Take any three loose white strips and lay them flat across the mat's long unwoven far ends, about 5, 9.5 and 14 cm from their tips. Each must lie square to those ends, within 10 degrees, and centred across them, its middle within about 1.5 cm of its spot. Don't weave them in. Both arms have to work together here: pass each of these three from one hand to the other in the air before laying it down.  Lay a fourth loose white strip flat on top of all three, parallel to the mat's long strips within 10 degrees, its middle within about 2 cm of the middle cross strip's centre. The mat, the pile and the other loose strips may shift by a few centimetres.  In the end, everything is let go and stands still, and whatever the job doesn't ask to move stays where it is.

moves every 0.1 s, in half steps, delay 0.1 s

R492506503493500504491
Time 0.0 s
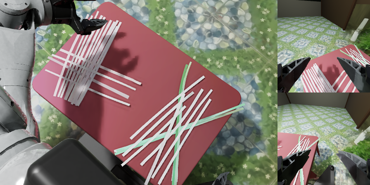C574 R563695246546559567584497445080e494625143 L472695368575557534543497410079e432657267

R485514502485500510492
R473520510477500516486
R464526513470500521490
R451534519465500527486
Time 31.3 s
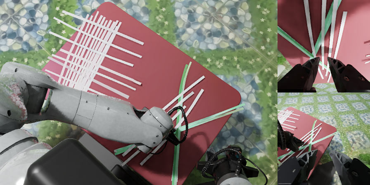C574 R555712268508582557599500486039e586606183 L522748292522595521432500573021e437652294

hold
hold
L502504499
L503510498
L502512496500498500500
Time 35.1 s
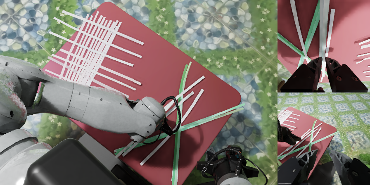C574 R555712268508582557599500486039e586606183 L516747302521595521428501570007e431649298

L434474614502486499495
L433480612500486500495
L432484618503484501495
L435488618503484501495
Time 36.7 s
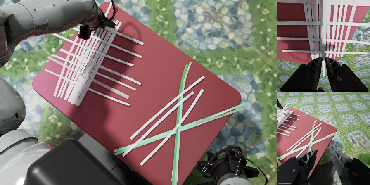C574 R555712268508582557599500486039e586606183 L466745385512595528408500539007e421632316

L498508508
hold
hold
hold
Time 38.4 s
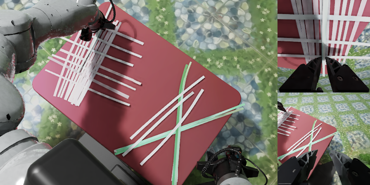C574 R555712268508582557599500486039e586606183 L466754387512595529408500539014e433636316

hold
L500480500500500500521
L496462500500498500520
L498434501500500500531
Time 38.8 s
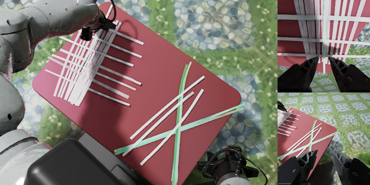C574 R555712268508582557599500486039e586606183 L466751387512595529408500538034e430635316

L502418499500502500521
L506420501501502497512
L506434499
L501458497
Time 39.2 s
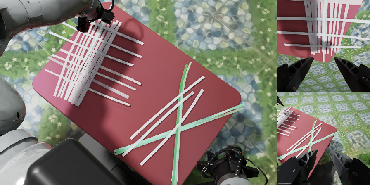C574 R555712268508582557599500486039e586606183 L466737387512595529408500538060e418629317

L500474500
L499490498
L499496498
hold
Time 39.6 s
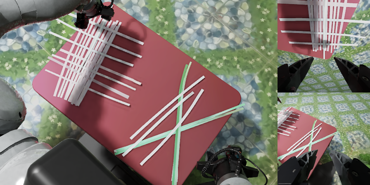C574 R555712268508582557599500486039e586606183 L466732387513595529408501539060e415626317

hold
hold
hold
hold
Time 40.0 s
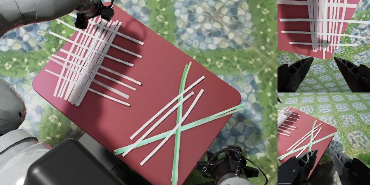C574 R555712268508582557599500486039e586606183 L466732387513595528408501539060e415626317

hold
hold
hold
hold
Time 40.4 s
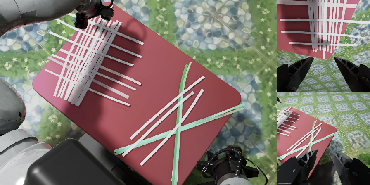C574 R555712268508582557599500486039e586606183 L466732387512595529408500539060e414626317

hold
hold
hold
hold
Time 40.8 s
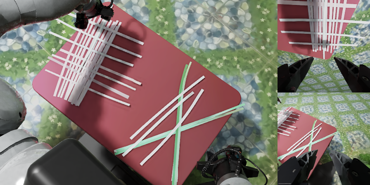C574 R555712268508582557599500486039e586606183 L466732387512595528408500539060e414626317

done
